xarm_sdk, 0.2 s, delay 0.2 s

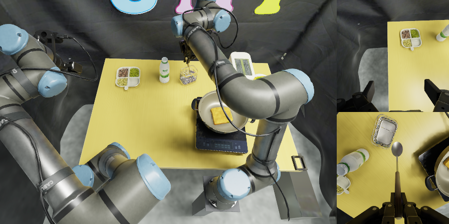R 593 -130 289, -19 16 -97, -63 -77 0, 13. L 376 367 418, 48 -1 -88, -1 -100 0, 88. Camera -177 -27 1035, 52 -1 -85, 2 -100 3
right.set_servo_cartesian([593.1, -129.9, 289.2, -180.0, 14.5, -39.2])
right.set_gripper_position(123)
left.set_servo_cartesian([375.8, 366.9, 418.3, 179.8, -28.4, -0.5])
left.set_gripper_position(850)

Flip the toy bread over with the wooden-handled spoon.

right.set_servo_cartesian([670.0, -94.9, 270.9, -180.2, 14.9, -63.9])
right.set_gripper_position(1)
